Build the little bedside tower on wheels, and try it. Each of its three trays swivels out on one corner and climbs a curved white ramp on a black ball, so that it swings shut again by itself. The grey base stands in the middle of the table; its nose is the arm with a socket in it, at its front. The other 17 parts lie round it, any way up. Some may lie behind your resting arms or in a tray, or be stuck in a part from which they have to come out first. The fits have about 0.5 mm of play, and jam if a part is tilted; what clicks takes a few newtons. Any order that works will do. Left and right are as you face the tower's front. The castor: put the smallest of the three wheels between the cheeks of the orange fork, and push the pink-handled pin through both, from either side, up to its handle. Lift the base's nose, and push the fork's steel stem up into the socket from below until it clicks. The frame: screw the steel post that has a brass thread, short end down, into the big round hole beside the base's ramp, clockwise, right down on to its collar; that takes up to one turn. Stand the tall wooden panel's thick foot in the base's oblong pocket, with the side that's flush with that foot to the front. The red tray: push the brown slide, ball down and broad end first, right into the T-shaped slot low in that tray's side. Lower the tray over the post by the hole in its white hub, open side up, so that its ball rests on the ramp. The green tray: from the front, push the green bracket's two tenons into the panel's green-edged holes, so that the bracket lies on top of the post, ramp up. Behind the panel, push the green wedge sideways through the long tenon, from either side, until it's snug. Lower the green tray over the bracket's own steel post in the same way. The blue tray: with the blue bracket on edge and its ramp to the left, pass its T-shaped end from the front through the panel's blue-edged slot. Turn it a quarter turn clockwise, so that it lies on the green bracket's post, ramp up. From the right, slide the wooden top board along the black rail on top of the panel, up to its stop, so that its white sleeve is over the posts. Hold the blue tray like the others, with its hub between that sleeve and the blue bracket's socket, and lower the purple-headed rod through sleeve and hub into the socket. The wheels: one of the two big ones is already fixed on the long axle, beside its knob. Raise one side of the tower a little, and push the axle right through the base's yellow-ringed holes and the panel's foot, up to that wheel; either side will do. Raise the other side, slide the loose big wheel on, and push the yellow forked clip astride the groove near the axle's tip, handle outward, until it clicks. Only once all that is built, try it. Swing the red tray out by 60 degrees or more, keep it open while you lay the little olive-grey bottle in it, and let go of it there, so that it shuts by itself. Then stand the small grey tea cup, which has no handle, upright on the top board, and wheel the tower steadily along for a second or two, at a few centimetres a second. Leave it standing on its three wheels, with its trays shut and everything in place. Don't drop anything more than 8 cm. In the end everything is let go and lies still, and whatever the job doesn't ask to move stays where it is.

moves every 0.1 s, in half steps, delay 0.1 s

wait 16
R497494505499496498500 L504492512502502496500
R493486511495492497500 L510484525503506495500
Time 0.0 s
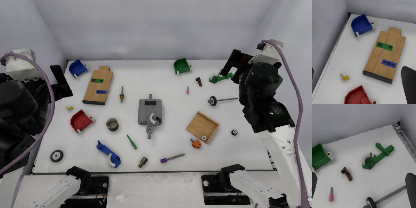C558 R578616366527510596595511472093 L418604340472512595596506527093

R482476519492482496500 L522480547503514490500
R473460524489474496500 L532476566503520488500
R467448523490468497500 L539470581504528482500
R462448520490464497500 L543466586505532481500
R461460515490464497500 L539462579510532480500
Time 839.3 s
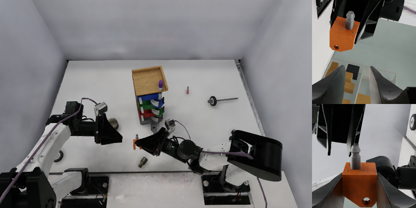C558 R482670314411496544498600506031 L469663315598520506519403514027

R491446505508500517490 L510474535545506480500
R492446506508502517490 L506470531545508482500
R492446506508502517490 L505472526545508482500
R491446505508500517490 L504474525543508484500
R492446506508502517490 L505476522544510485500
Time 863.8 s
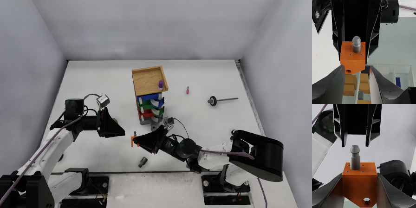C558 R480663314411488544491599510031 L471660320600509505509401493027

hold
hold
hold
hold
L516508498
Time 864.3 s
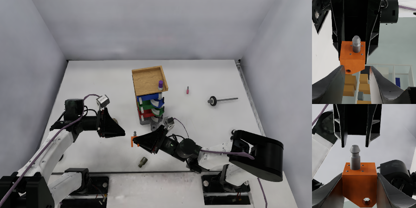C558 R480663314411488544491599510031 L471660320600509505509401493027

L531516494498498501500
L543518497497498502500
L546508512500496503500
L535498528502490503500
L529498530502488503500
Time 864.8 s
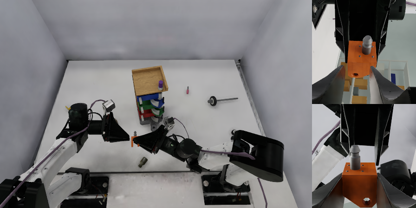C558 R481663314411488544491599510031 L476663317600508502508400497027

L528500526502488503500
L526502523501490502500
L526506520501492502500
R494500499 L526506517501492502500
R493500498 L523506513502494503500
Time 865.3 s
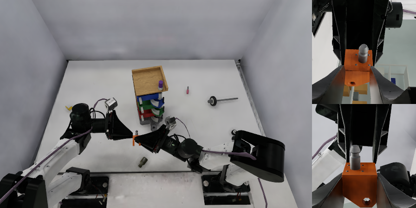C558 R482663315412487546491599510031 L479663319600507505508400496027

R491500495 L520506510501494504500
R489500493 L517498509502496503490
R488500491 L516490508507498502490
R488500491 L516490508507498502474
R485506491499494498490 L515490506507498502481
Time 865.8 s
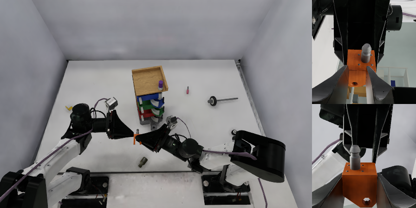C558 R483662316413485548489599511031 L479663320600507506508400496015

R485512491498494494490 L515490506507498502490
R483516491498494494490 L515490506507498502500
R483518491497494492490 L515490506506498501500
R483518491497494492490 L513490507506498501500
R483518491497494492490 L513490507507498502500
R483518491497494492490 L515490506507498502500
R483518491497494492490 L515490506507498502500
R483518491497494492490 L515490506507498502500
R483518491497494492490 L515490506507498502500
R483518491497494492490 L513490507507498502500
R483518491497494492490 L513490507506498501500
R483516491498494494490 L515490506506498501500
R483518491497494492490 L515490506507498502500
R483518491497494492490 L515490506507498502500
R483518491497494492490 L513490507507498502500
R483518491497494492490 L513490507507498502500
R483518491497494492490 L515490506507498502500
R483518491497494492490 L515490506507498502528
R483518491497494492490 L513490507507498502528
R483516491498492494490 L513490507506498501523
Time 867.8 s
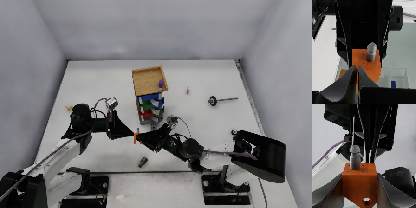C558 R483662316414486548490599511031 L479663320600507506508400496015

R484500490500492500490 L515492509
R486500488500492500490 L515492509
R486500488500492500490 L515492509
R486500488500492500490 L515494509
R486500488500492500490 L493480511510498503500
R486500488500492500490 L473466514517498502500
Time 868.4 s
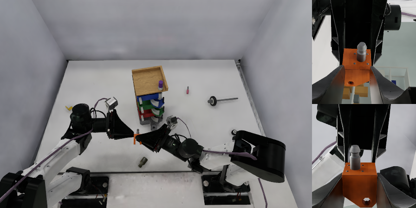C558 R483663316413487548491599510031 L479662320600507506507400496028

R486500488500492500490 L460468514515498503500
R489498496 L457476511512500503500
R494494502 L466494499502504503500
R499494506 L475504491495506504500
R502496506 L479506493494506502500
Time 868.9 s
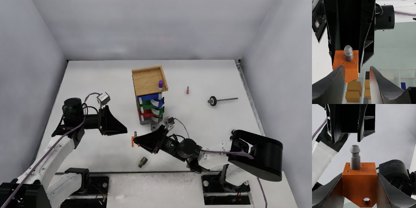C558 R481663314411488544491599510031 L473658322599508508509401489028

R502496506 L487504493497504502500
R502496506 L492500493
R502496506 L498498491
R503496508 L499496493499504498500
R503496508 L498498494
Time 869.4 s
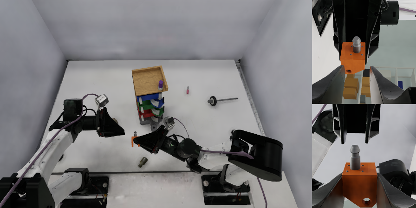C558 R481663314411488544491599510031 L471660321599510507510401492028

R502496506 L498502491498502497500
R502496506 L498502494
R503496508 L499502493
R503496508 L499500496
R503496508 L499498496
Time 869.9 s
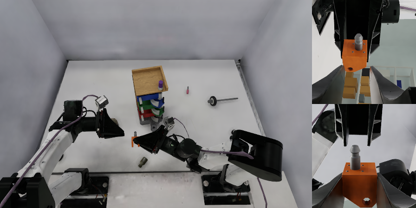C558 R481663314411488543491599510031 L470661320599509507510401493028

R503496508 L500498497
R503496508 L500498497
R503496508 L500498497
R502496506 L500498497
R502496506 L500498497
R502496506 L500498497
R502496506 L500498497
R502496506 L500498497
R502496506 L500498497
R502496506
R501496504
R500496503
R501496502
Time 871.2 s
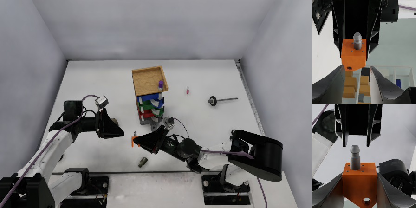C558 R481663314411488543491599510031 L470661320599508506509401493028

R501498504
R502498503
R502498503
hold
hold
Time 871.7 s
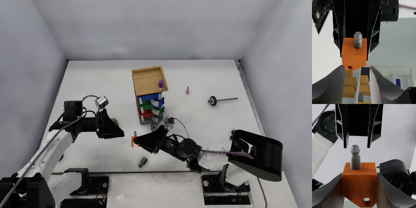C558 R481663314411487543491599510031 L470661320599508506509401493028

hold
hold
hold
hold
hold
hold
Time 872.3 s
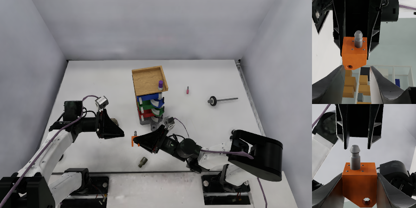C558 R481663315411487544491599510031 L470661320599508506509401493028

R489502499499500498490
R475508497496500495490
R465508497498500494490
R458514495499500493490
R459524497499500488490
R462528497499500488490
R468524498500500490490
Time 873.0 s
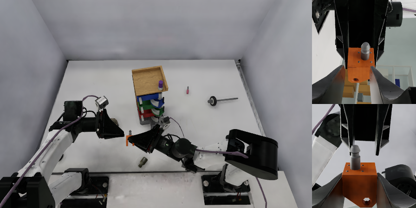C558 R475661314412486545489599510031 L470661320599508506509401493028

R472524497500500490490
R475526497500500490490
R475524497500500490490
R473522498500500490490
R472522497501500489490
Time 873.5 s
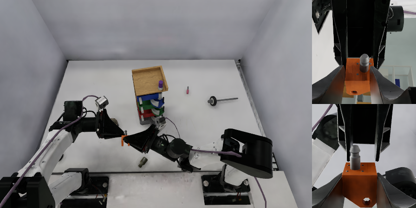C558 R471661314412486545489599510031 L470661320599508506509401493028

R479524496501500489490
R485526497501498489490
R492522496502498493490
R492516496502498496490
R492514496
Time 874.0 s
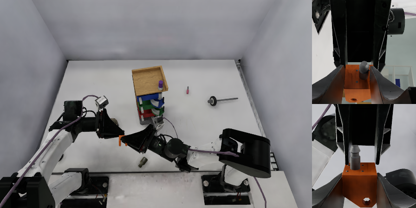C558 R469661314412487545490599510031 L470661320599508506509401493028

R493510495
R495508497
R495508497
R493508495
R493508495
R495508497
R495508497
R493508495
R495508497
R495508497
R493508495
R495508497
R495508497
R495508497
R495508497
R495508497
R495506497
R496504495
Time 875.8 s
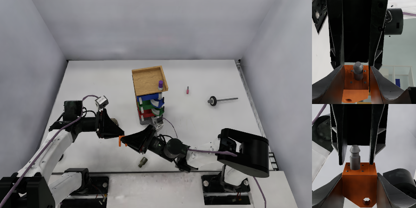C558 R469662314412488545491599509031 L470661320599508506509401493028

R496500495
R498498494
R496498495
R496498495
R498498494
R498500494
R498500494
R498500494 L500500500497500500491
R498500494 L500500500498500501491
R498500494 L500500500498500501493
R498500494
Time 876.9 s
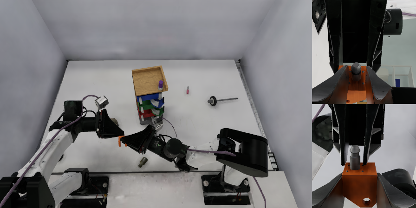C558 R469662314412488545491599510031 L470660320599508506509401493019

R499500496
L500504497
L500504497497500500482
L500504497498500501482
L499504498498500501490
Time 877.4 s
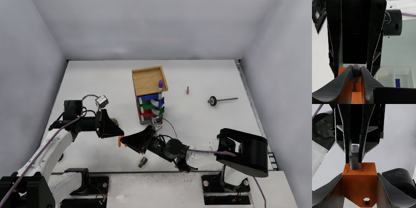C558 R469662314411488545491599510031 L470660320599508506509401493010

L500504497497500500491
L500504497497500500491
L500504497497500500491
hold
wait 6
L500504497
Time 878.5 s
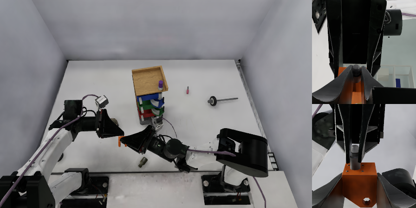C558 R469662314412488545491599510031 L470660320599508506509401493010

hold
hold
hold
hold
hold
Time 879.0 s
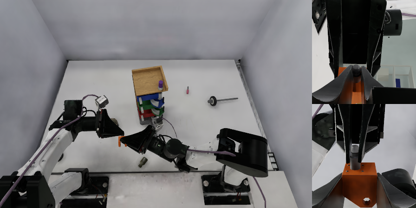C558 R469662314412488545491599510031 L470660320599508506509401493010

R499500498500500500518
R499500498500500500518
R499500498500500500517
hold
L500496500
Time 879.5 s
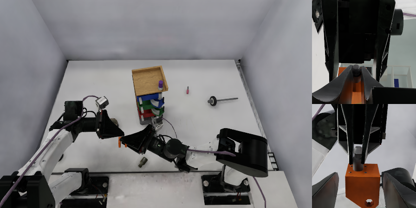C558 R469662314411488544491599510047 L470661320599508506509401494010

L500496500
L500496500
L500496500
L500496503
L500496503
L500496503
L500496503
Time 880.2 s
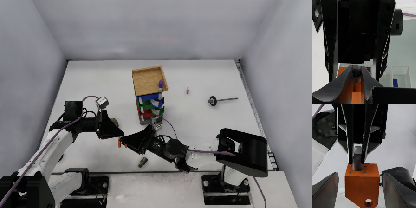C558 R469662313411488544491599510047 L470661320599508506509400495010

L500496503
L500496503
L500496503
L500496503
L500496503
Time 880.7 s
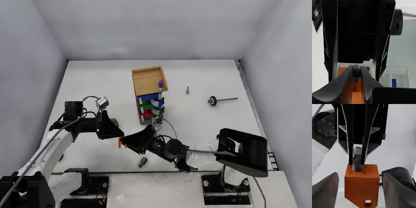C558 R469662313411488544491599510047 L470661319599508506509400496010

L501496504
L501496504
L501496504506500501492
R526504495 L499496506507500499492
R553508486498504501500 L499496506507500499492
R578522482501504492500 L499496506507500499492
R592530481504502486500 L501496504506500501492
R571512503514498479507 L501496504506500501492
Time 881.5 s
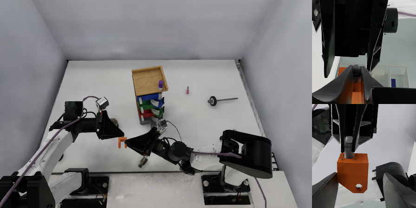C558 R475665312411490545493599510047 L470661319599508506509400496010

R547512524520496467507 L501496504506500501492
R544538534522492450509 L499496506506500501492
R549562527519486440505 L499496506507500499492
R560580509514478433500 L499496506
R571590493510474431500 L501496504
